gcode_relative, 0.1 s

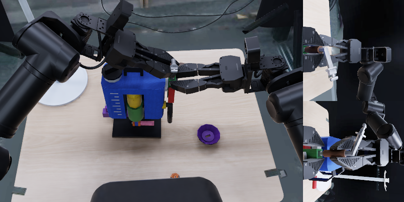R 502 -89 246, 8 98 -21, 100 -8 0, 25. L 504 -80 293, -6 -87 -49, -100 7 0, 15. Camera 19 0 906, 54 -3 -84, -5 -100 0

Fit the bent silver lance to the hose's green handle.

T1 G91 G1 X0.5 Y-0.1 Z0.1 A0.0 B0.0 C0.0 S44.0
T2 G91 G1 X0.0 Y0.0 Z0.0 A0.0 B0.0 C0.0 S30.0
